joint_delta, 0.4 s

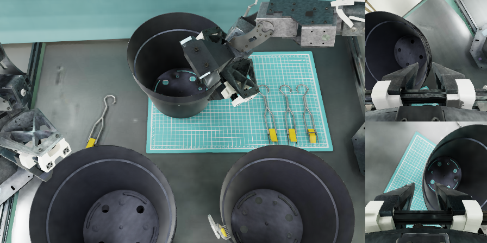R joints -16 4 11 10 51 -52, 99 -26 179, -2 42 -91, 85 48 21, 38. L joints -7 -28 28 -20 87 115, -98 255 255, -36 -2 -93, 49 84 -21, 27. Camera -275 16 767, 45 1 -89, -1 -100 -2

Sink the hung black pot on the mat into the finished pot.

R502499502500499501462 L500500500500500500501
